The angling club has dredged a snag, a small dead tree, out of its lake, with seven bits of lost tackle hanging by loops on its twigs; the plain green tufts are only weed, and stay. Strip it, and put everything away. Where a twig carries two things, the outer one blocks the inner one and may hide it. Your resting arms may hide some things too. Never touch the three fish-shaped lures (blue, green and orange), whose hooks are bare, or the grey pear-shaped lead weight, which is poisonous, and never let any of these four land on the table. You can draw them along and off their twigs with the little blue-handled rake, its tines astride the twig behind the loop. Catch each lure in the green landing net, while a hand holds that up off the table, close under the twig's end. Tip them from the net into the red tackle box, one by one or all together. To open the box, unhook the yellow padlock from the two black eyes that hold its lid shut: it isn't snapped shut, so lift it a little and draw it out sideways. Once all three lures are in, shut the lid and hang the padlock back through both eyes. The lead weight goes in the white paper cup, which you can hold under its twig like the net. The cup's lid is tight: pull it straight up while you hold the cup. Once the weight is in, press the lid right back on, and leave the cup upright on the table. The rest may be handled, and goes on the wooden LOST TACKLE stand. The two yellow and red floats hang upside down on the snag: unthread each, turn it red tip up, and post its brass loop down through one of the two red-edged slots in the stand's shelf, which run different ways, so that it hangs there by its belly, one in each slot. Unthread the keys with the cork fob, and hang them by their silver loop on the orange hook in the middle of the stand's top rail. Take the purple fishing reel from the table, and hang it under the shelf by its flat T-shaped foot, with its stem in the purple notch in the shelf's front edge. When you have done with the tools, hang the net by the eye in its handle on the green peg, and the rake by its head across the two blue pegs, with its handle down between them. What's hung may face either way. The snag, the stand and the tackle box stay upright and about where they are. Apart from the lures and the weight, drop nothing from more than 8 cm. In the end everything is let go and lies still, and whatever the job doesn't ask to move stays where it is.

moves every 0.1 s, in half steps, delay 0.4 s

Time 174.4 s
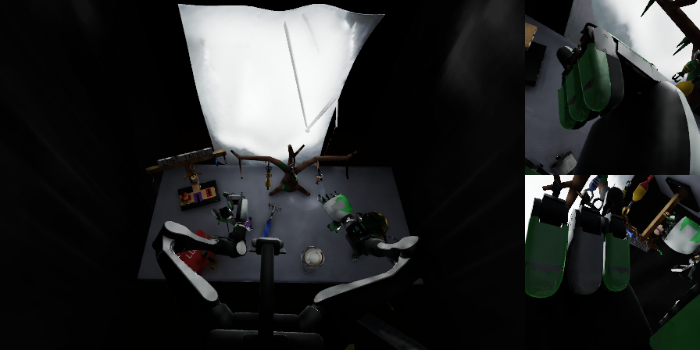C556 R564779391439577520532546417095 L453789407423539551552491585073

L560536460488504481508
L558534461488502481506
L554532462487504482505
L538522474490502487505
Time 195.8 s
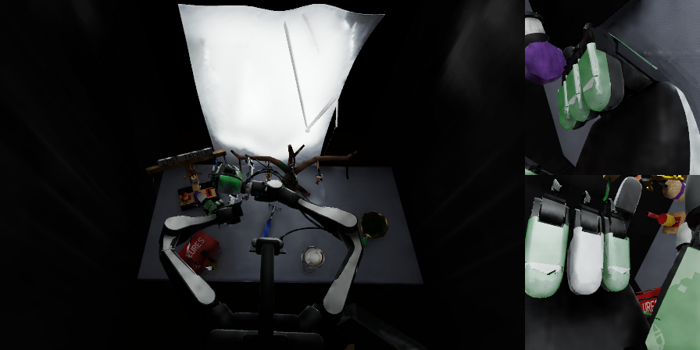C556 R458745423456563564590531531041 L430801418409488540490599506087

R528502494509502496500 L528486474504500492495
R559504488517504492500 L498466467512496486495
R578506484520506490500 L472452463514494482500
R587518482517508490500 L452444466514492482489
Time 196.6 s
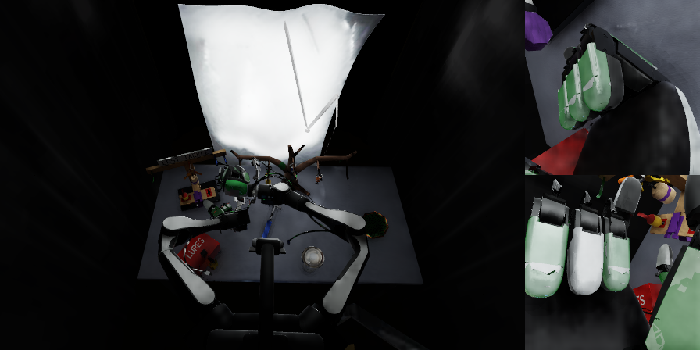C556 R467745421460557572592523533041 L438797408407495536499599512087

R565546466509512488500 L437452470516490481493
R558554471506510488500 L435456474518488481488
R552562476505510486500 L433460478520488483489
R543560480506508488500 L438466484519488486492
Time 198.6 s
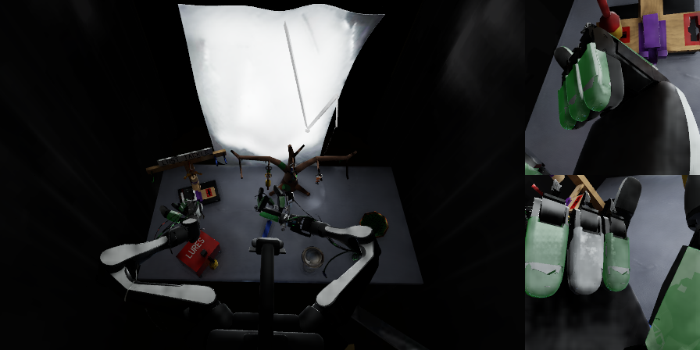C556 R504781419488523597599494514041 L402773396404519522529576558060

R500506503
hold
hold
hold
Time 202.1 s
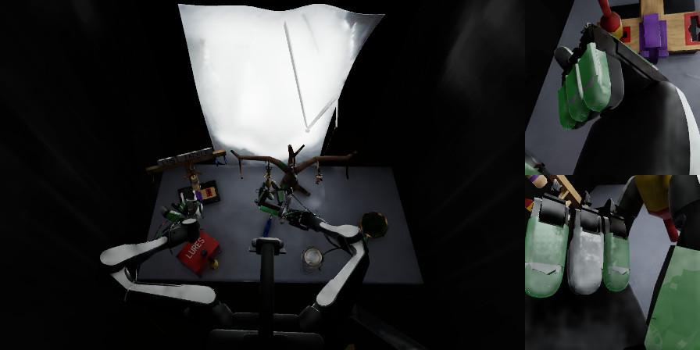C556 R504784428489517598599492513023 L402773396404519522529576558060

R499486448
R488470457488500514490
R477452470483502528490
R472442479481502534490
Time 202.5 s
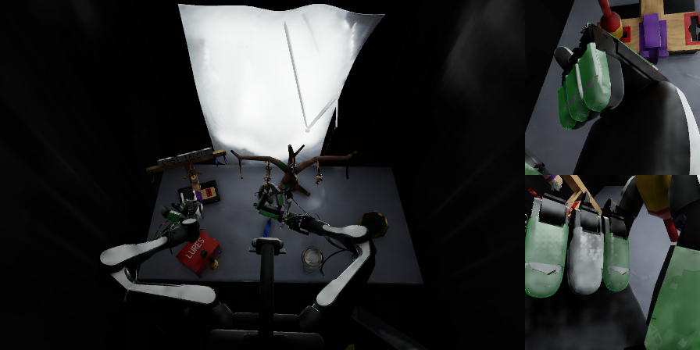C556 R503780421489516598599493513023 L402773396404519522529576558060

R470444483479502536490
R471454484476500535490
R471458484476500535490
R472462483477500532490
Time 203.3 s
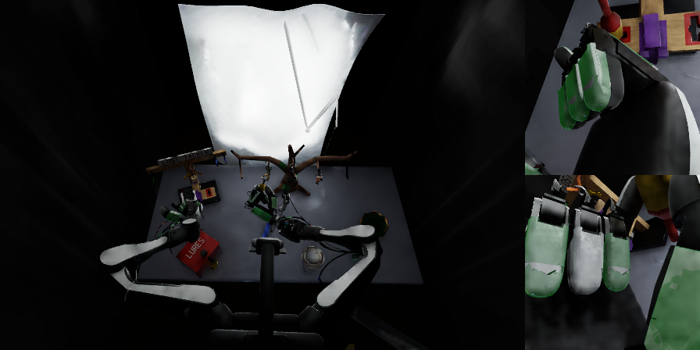C556 R496766413484534593596528507023 L402773396404519522529576558060

R468482481473496530490
R466486478473494530490
R466486478473494530490
R466488478473494528490
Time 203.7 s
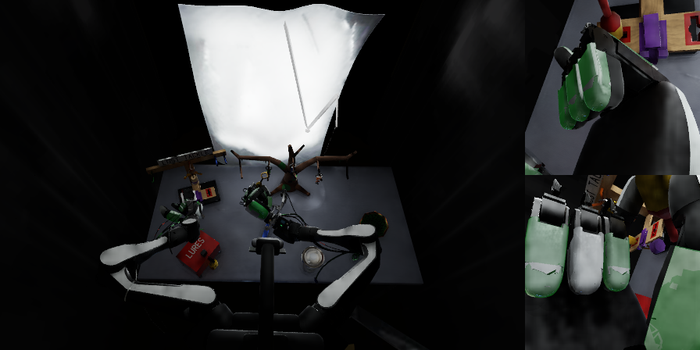C556 R493761411475545586588547501023 L402773396404519522529576558060

R464490479472492529490
R464494479473492528490
R470494483478494521490
R475496484483494518490
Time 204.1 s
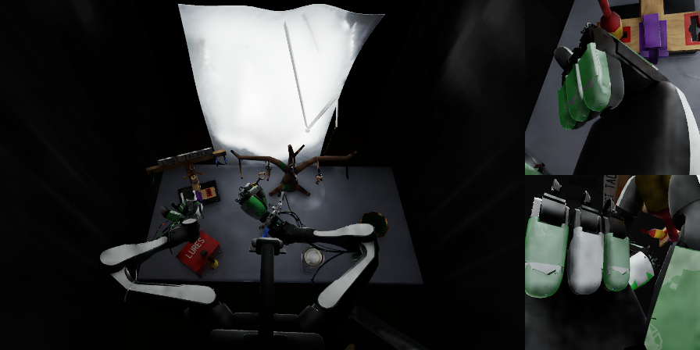C556 R488760408464554576577563492023 L402773396404519522529576558060

R479496486485496516490
R480498487485496514490
R479496488487496512490
R480496487487496512490
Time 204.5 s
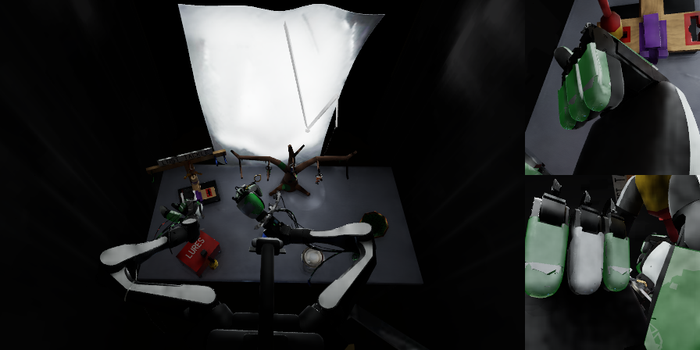C556 R483759406452559565567572483023 L402773396404519522529576558060

R480498487488496511490
R487496490495496506490
R492496493
R496496495
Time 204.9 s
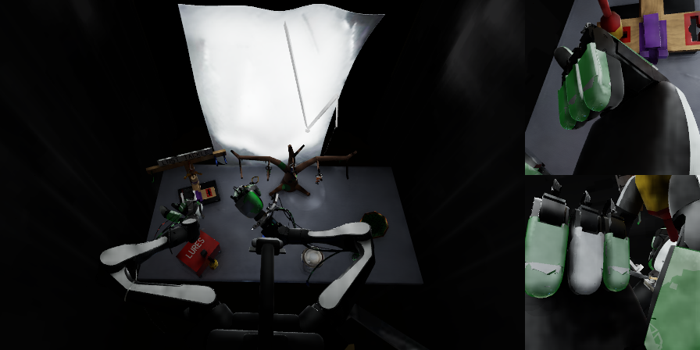C556 R480759405446561558561576477023 L402773396404519522529576558060

R496496495
R498496497
R498496497
R498496497
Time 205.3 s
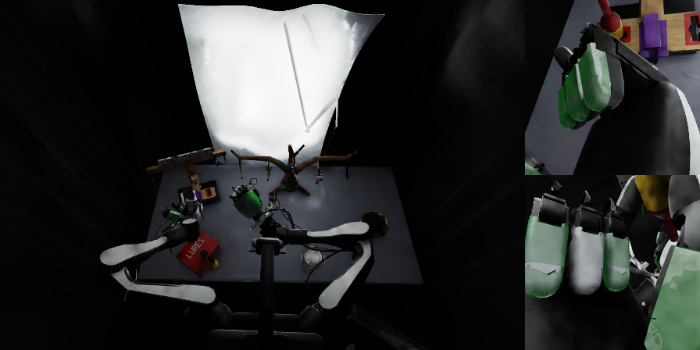C556 R478760404443561555559577475023 L402773396404519522529576558060

R496496495
R496496495
R498496497
R498498497
R498498497
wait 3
R485500494488496511490
R473504488476494521490
R465504484471494524490
R461504482471492524490
R460506483471492524490
R461508484470492523490
R460508487470492523490
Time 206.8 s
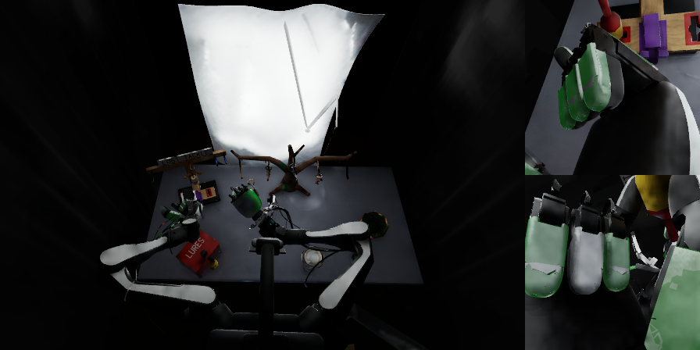C556 R475760402436561547552579469023 L402773396404519522529576558060

R462508489471494522490
R464510495471494522490
R463510498470494523490
R463510500471496522490
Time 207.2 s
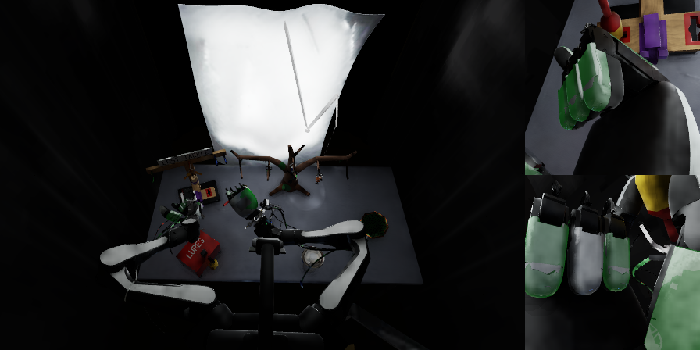C556 R468761398423557530541579454023 L402773396404519522529576558060

R461510502471496522490
R461510504470494523490
R460510507472494523490
R462510513471496522490
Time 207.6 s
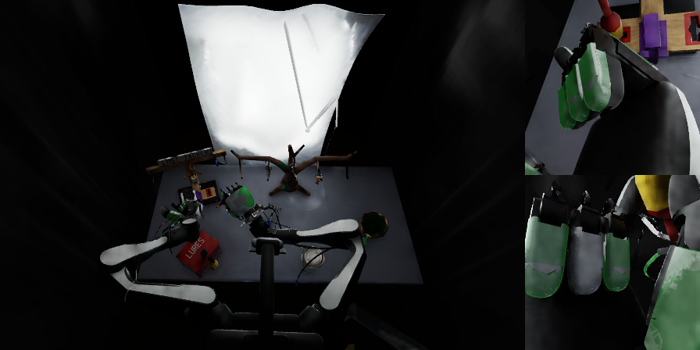C556 R460763396414548515531574440023 L402773396404519522529576558060

R461512514471496522490
R460510520471496522490
R461508524471496522490
R463508530471496522490
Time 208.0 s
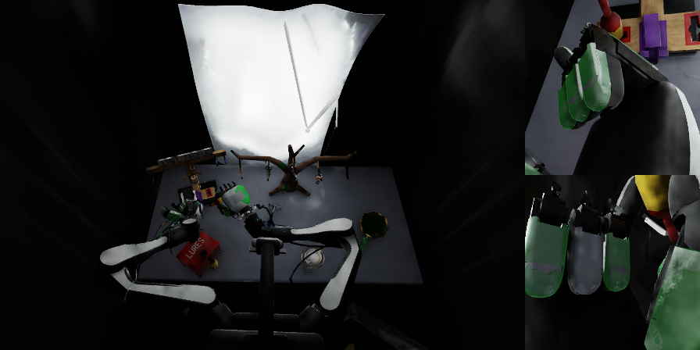C556 R453764395406534502522565427023 L402773396404519522529576558060

R466508535472498523490
R470510543472498523490
R470512550471498522490
R476512561473500520490
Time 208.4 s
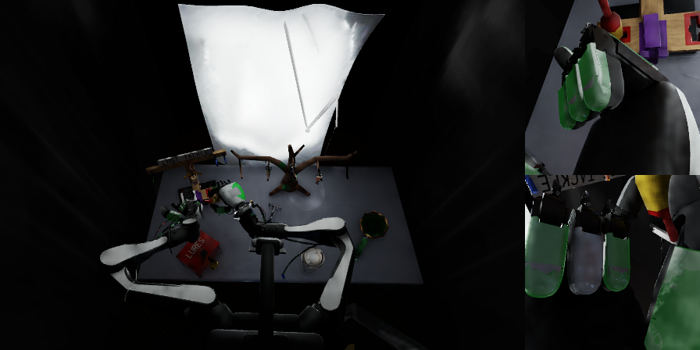C556 R445765398402517492515551415023 L402773396404519522529576558060

R483510563474502519490
R490508550484502512490
R497510542489502506490
R500512537489502506490
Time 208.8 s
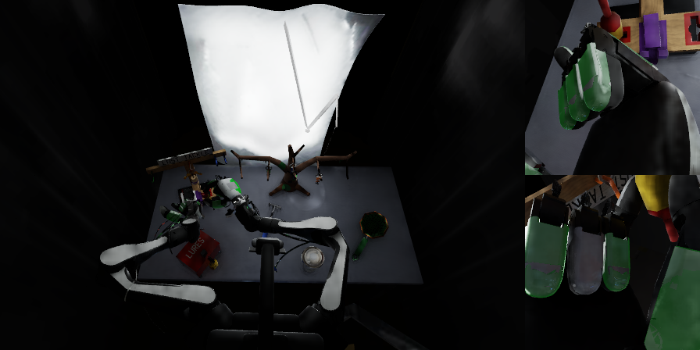C556 R439766405401497488510535407023 L402773396404519522529576558060

R501512534491502504490
R503510530492502503490
R504510525494502502490
R503508520494502502490
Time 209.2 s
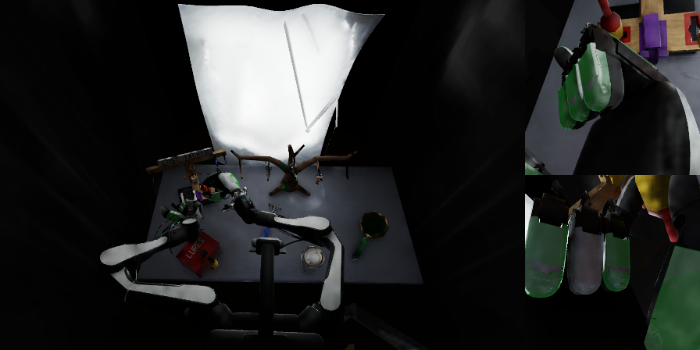C556 R437767413402486489507524403023 L402773396404519522529576558060

R503508520
R501508522495500504490
R501506522495500504490
R502508516
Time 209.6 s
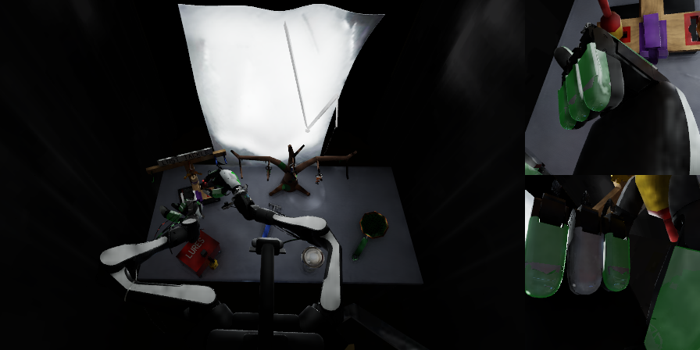C556 R438769417402483491506520402023 L402773396404519522529576558060

R503506508
R502504503
R502504503
R502504503
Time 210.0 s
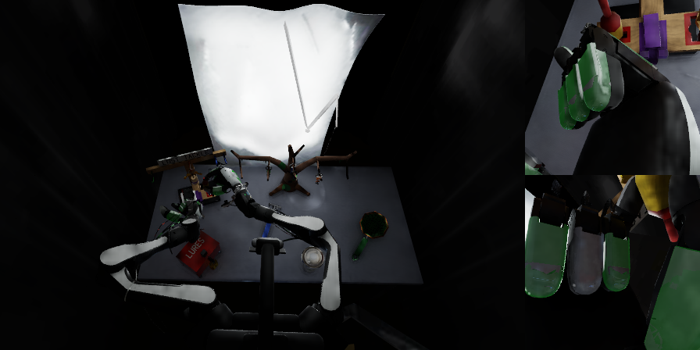C556 R438769420402480491506517402023 L402773396404519522529576558060

R501502504
R501502504
R502504503
R504504505
R504502505
R504504505
R504504505
R504502505
R504502505
R504504505
R504504505
R504504505
R504504505
R504504505
R504502505
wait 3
R500506500
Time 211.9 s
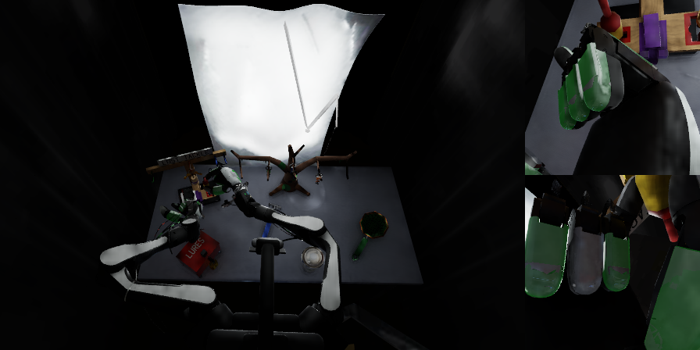C556 R438770421402480491505517402023 L402773396404519522529576558060

R500512500
R500512500
R499516498
R496514498
R496512498
R496512498
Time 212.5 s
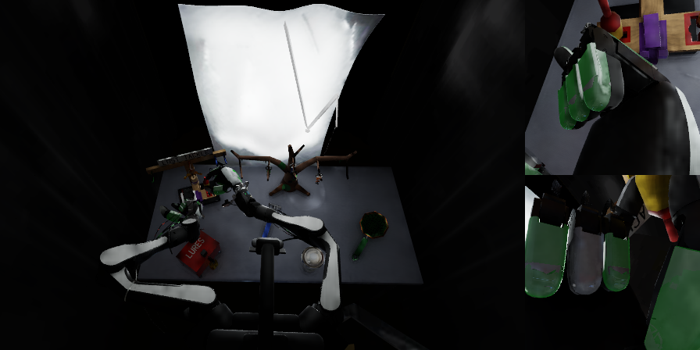C556 R438770421402480491505517402023 L402773396404519522529576558060

R497512500
R500512500
R499514498
R499514498
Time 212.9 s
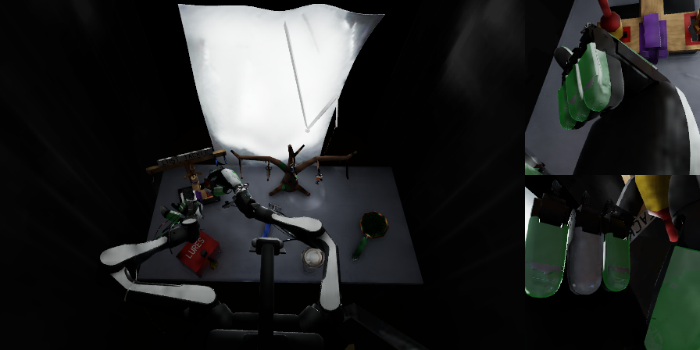C556 R438773421402480491505516402022 L402773396404519522529576558060

R499512498
R497512500
R497512500
R497510500
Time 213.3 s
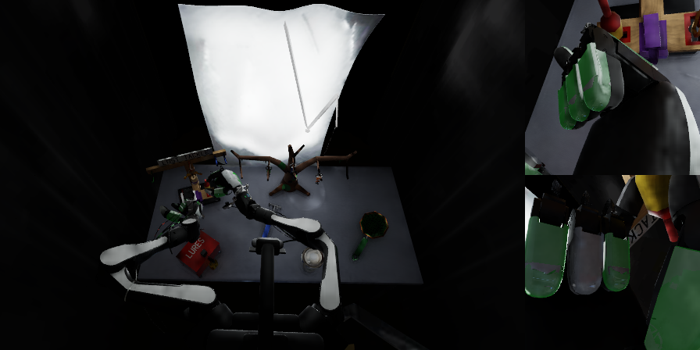C556 R438775421402480491505516402022 L402773396404519522529576558060

R499512498
R499514498
R499516498
R499512498
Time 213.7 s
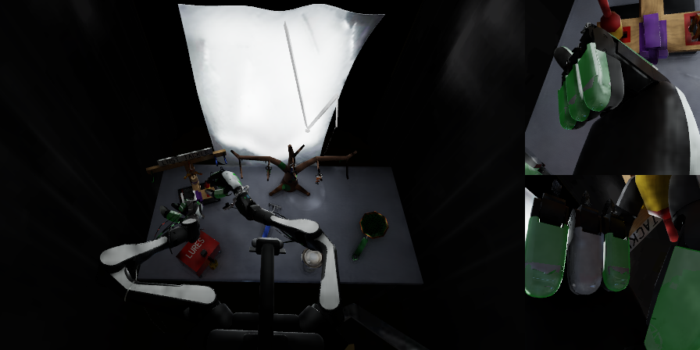C556 R438778421402480491505517402022 L402773396404519522529576558060

R496512498
R497512500
R497514500
R499512498
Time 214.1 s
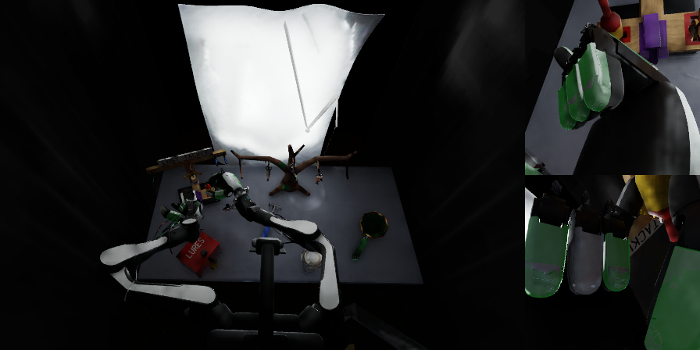C556 R438780421402480491505516402022 L402773396404519522529576558060

R499512498
R497512500
R497514500
R498512497
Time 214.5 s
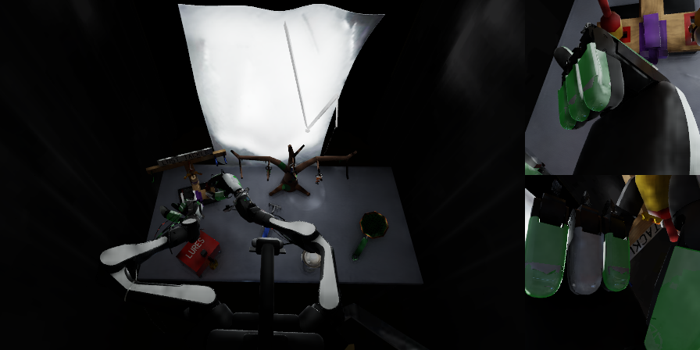C556 R438783421402480491505516402022 L402773396404519522529576558060

R498506497
hold
hold
hold
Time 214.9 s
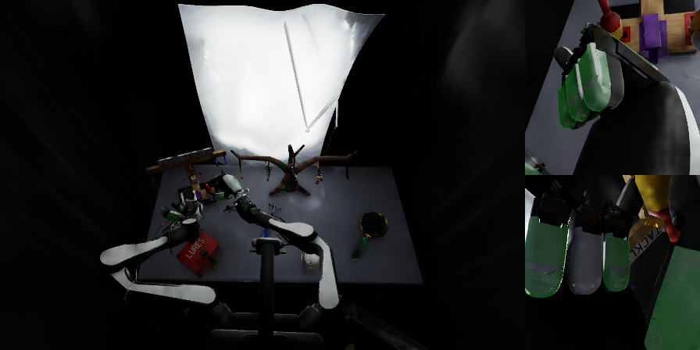C556 R438785422402480491505517402022 L402773396404519522529576558060

hold
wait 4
R500500500500502500522
R500500500500502500522
R499498498500500500518
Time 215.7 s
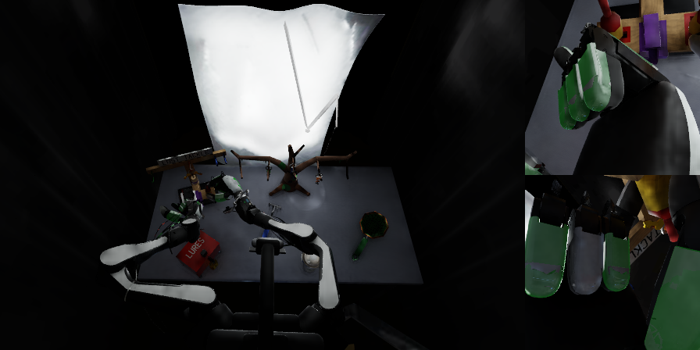C556 R438786421402480491505517402022 L402773396404519522529576558059

R499500498499498498510
R499502498499498498508
R499502498499500498506
R499502498500500500505
R499500498498500501505
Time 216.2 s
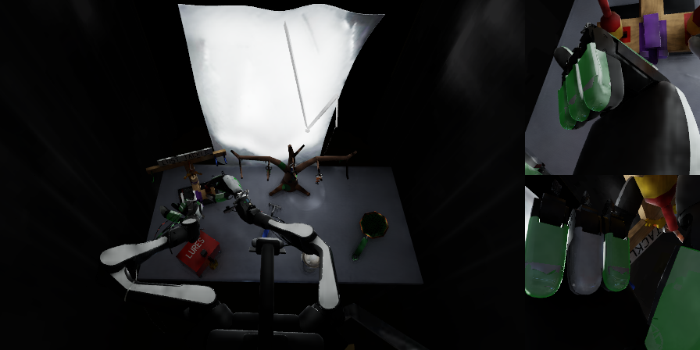C556 R438785422402480492504517402031 L402773396404519522529576558059

R498500497498498501505
R499500498500498500505
R500502497500500497505
R502502499499500498505
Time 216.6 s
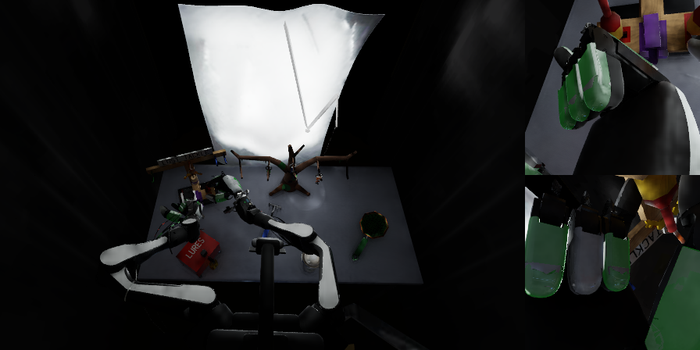C556 R438786422402480492504517402032 L402773396404519522529576558059

R499502498498500501505
R496500495500498500505
hold
hold
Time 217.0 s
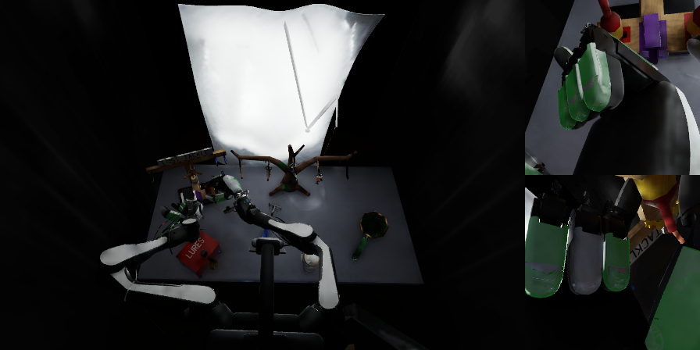C556 R438786422402481492505517402033 L402773396404519522529576558059

R509502498 L528492507501504492500
R519506498 L558484514504508482500
R524506499 L576480518506510475500
R521506502 L553488510502508483500
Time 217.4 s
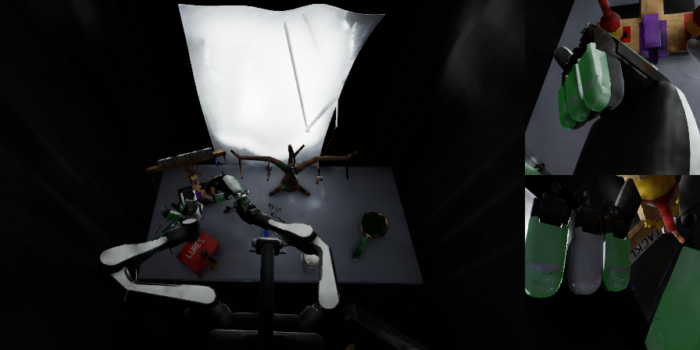C556 R438786422402480492505517402033 L402773396404519522529576558059

R521506502 L550486507502508483506
R520506500 L560480510503508480506
R523506498 L575474513505512476500
R519506498 L554482509505508484500
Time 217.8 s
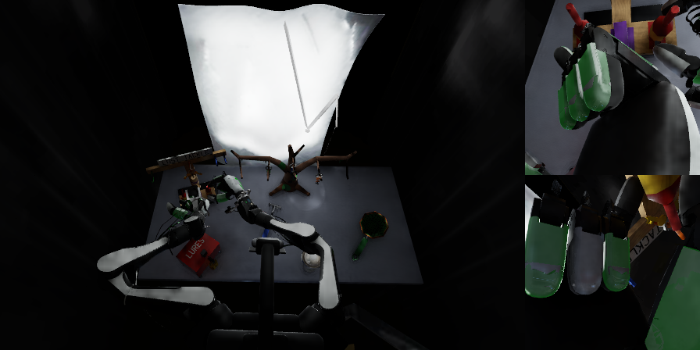C556 R440786422402480492505517402033 L411770398408527528539572558059

R520506487509498498505 L552482506504510485506
R522506473518496497505 L560476507504512482506
R526508465522496496505 L574470509505512476505
R521508474513498498505 L555478506502510483500
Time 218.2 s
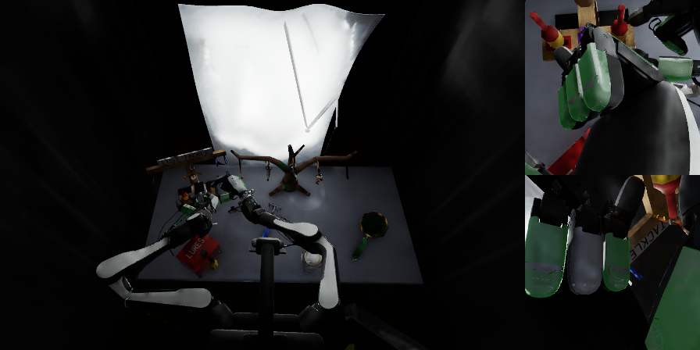C556 R444787422402480492505517402033 L422767400414537534550565557059

R516502475515496496506 L554478505502510483508
R513500470519494496506 L561474504503510480508
R515498466524494495506 L572466506506512478507
R510502477515496496505 L556476505504510485506
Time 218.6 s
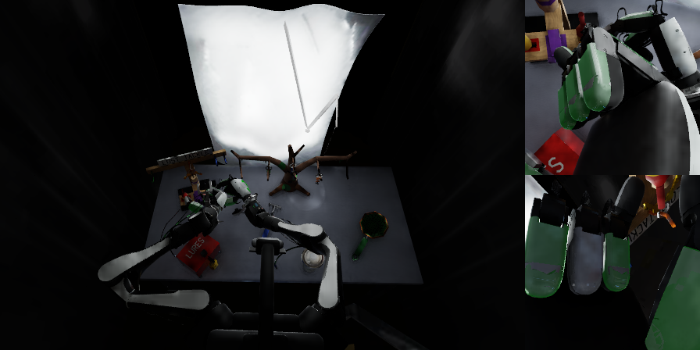C556 R448788418402483488507527404034 L432762402421546541561557554061

R509504476514494495506 L557478502502510483509
R510500470520494493505 L564476502501510482508
R512498466522494493505 L577470502502512479507
R509500476514496495505 L558478501502510486506
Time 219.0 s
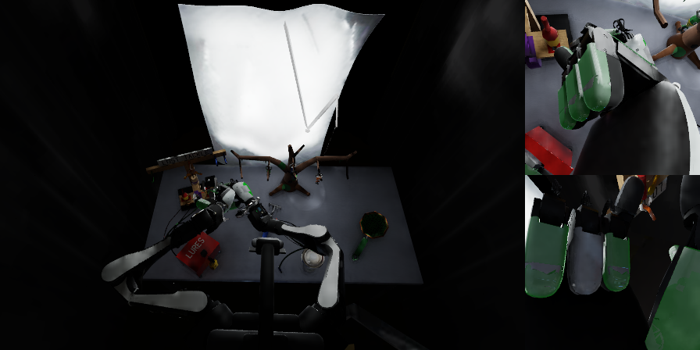C556 R450788413402488483511539409035 L443758402430554546571548551063

R509500476514494495506 L558484501500508487506
R508498471518494494506 L567490499496506485505
R510498467522492493505 L581488501496508485505
R506500475515494496505 L562488503500508490505
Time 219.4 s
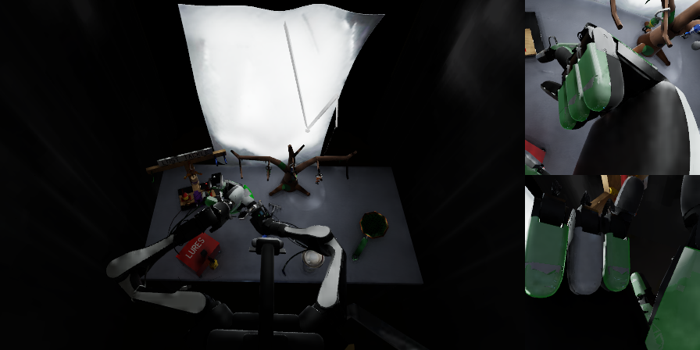C556 R452788408402495479516549414036 L454754403439561550579539547066

R508500477515494496506 L562500503500506497505
R507500472518494494506 L568512504498502501505
R509500466521492492505 L582518503499504506505
R506500475514494495505 L564512502501506504500
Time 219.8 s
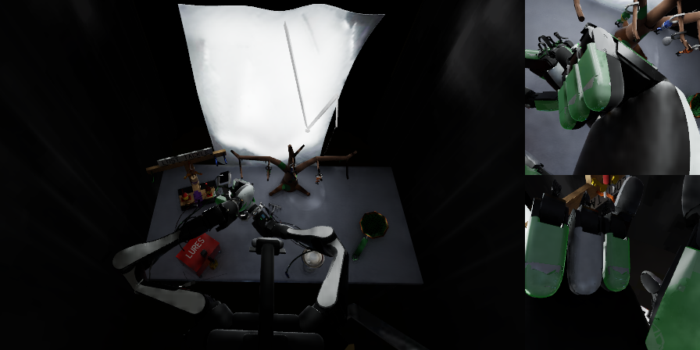C556 R453788403403501475521558422037 L465752402447568551584532544067

R507498470520494493506 L536504501501506504500
R510498460530492490506 L511500502
R510498447533486490506
R510500447533486490506
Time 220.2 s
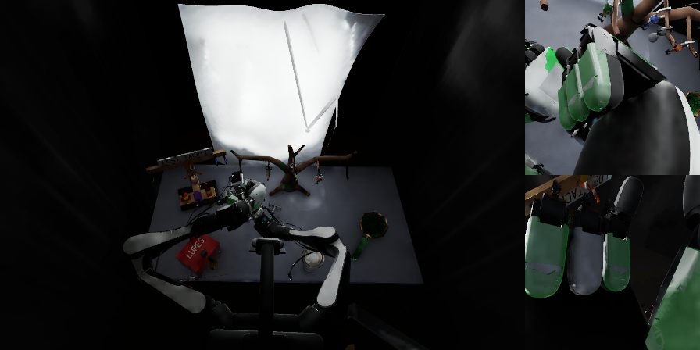C556 R454788399405509471527566430038 L476754403448569550584532543067

R513502450534488489506
R511500452534488489506
R511500452533488488507
R510500450534486489506
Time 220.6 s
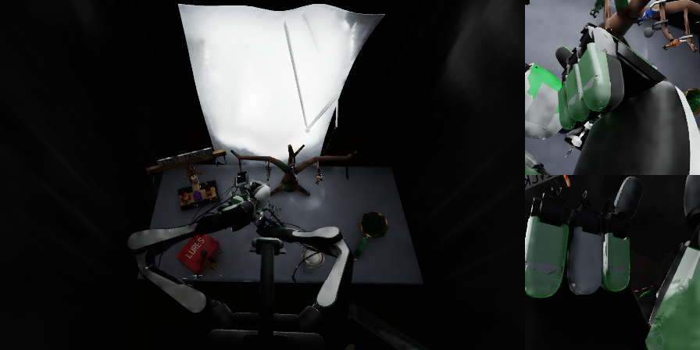C556 R455788391408521468536576446039 L479755403448568551585533542068

R510502450533486490507
R510504453533488490506
R511506454534488489506
R509506456534486489506
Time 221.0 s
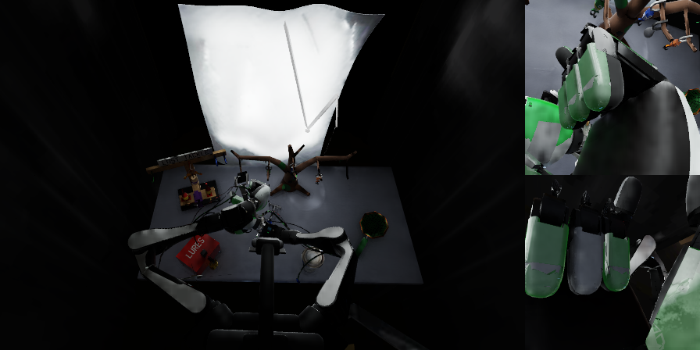C556 R457789382412537468546583469041 L479755403448568551585533542068

R509506456533486490507
R509506458533488490506
R509510458534488489507
R507510460534488489506
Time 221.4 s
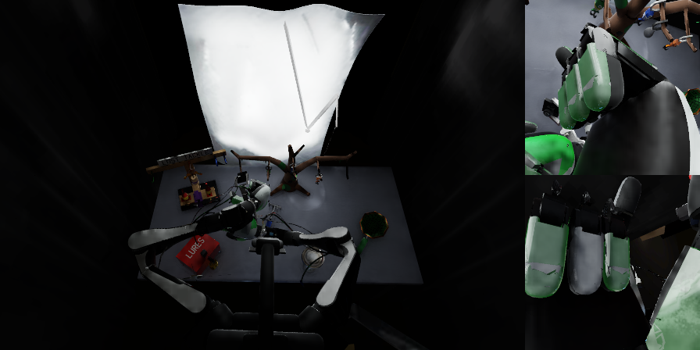C556 R458790374418550472554584494043 L479755403448568551585533542068

R508510461536488491506
R507510462536488491506
R507512462534488489506
R506512465533488490506
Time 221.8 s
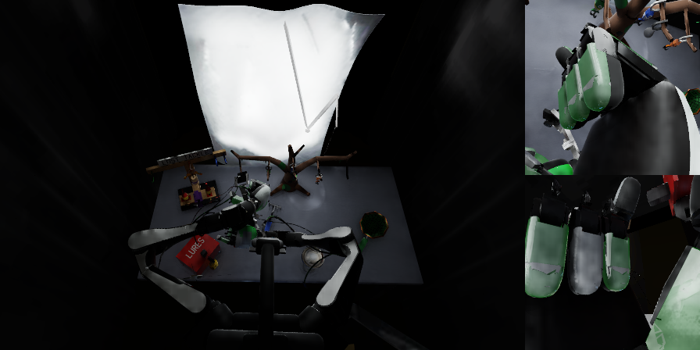C556 R459791367424561479559579519046 L479755403448568551585533542068

R503512468534488492505
R503510470537488492505
R503510470537490492505
R501510472537490492505
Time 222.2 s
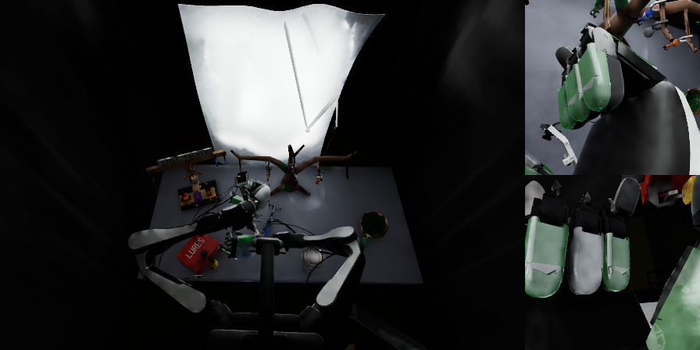C556 R460793360430570489561568542047 L479755403448568551585533542068

R498510471536490491505
R497508472537490492505
R494506475536490495500
R492506476535490494500
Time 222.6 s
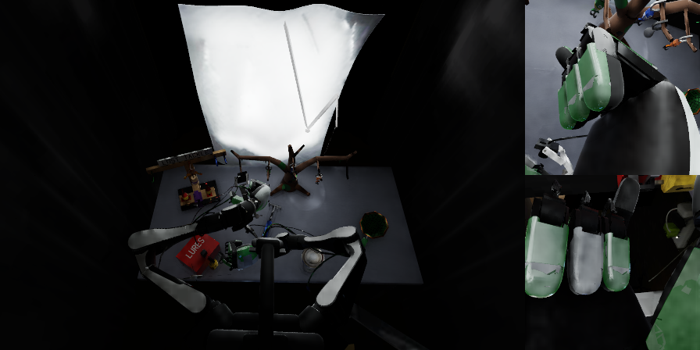C556 R461796354434575502560551561048 L479755403448568551585533542068

R486506475537492492500
R482502473538494494500
R478502474529496496500
R476502478518498497500
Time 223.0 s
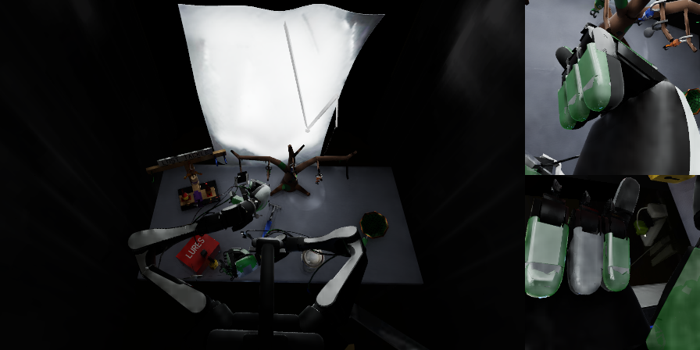C556 R460799350437576517558531576048 L479755403448568551585533542068

R477500482512500499500
R480498483507500500500
R482498483507498500500
R484500485507498500500
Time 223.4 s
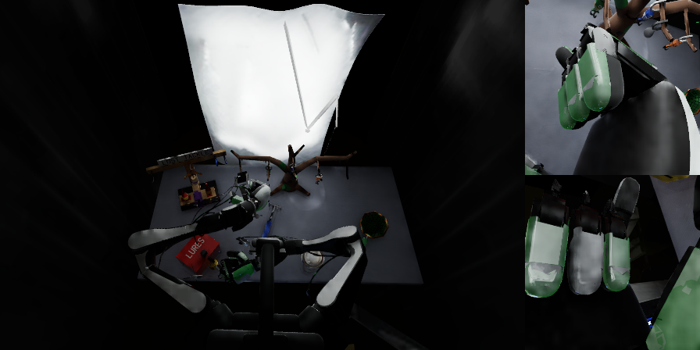C556 R458801347441574532557511582048 L479755403448568551585533542068

R482500486507500500500
R485498486
R490496487
R496496491
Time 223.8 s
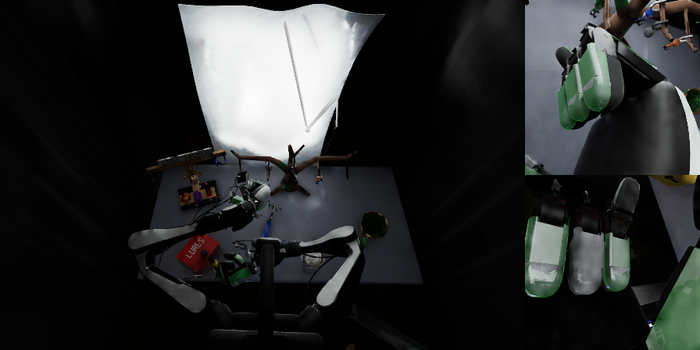C556 R455802345441573536557505582048 L479755403448568551585533542068

R498498494
R498498494
R496496495
R496496495
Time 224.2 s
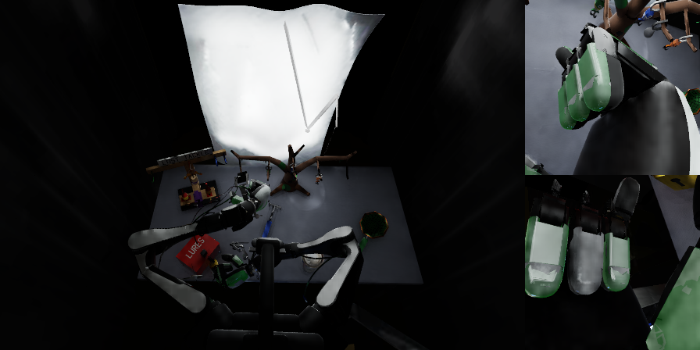C556 R453802344442572538557503582048 L479755403448568551585533542068

R498496497
R498498494
R499498496
R499498496
R498496497
R498496497
R499496496
R499498496
R499498496
R499498496
R499496496
R498496497
R498496497
R499498496
R499498496
R499498496
R499496496
R498496497
R498498497
R499498496
R499498496
R490510500
R482520503
R479524506502498499500
R484524509
R487518510
R488514507
R490514507
